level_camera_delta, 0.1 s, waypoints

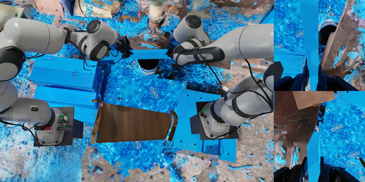R 183 1016 547, -15 98 13, 2 13 -99, 30. L -38 1006 541, 43 89 14, -3 -14 99, 22. Camera 1163, 0 96 28, 100 0 0

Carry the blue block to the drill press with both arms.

R499500500500500501520 L501499500500501500479
